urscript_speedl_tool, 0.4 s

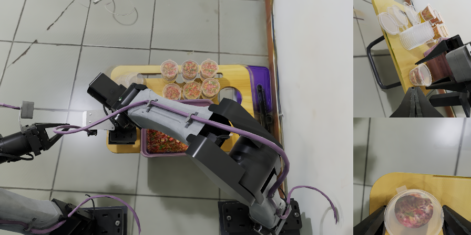R -157 692 178, -37 93 -5, -8 2 100, 54. L -286 641 174, 80 35 49, 54 -77 -33, 0. Camera 727, 2 95 30, 100 -2 0

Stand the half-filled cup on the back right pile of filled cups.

speedl(in_tool([0.045, 0.021, -0.113, -0.14, 0.15, 0.01]), a=5) # right
rq_move(106) # right
speedl(in_tool([0.000, 0.003, 0.003, 0.27, 0.04, 0.35]), a=5) # left
rq_move(255) # left
